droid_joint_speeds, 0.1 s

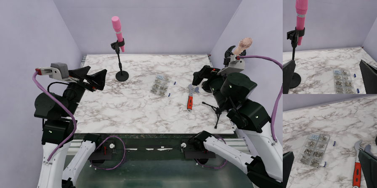R joints 34 46 72 -39 35 17, 243 -247 390, 98 -3 -17, -6 -99 -16, 87. L joints -10 34 60 -11 10 -18, 221 223 454, 90 -34 27, -41 -88 24, 87. Camera -119 46 840, 50 -1 -86, -1 -100 1

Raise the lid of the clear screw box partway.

[0.05, 0.29, 0.22, -0.05, 0.02, 0.13, 0.00, 0.00, 0.00, 0.00, 0.00, 0.00, 0.00, 0.00]
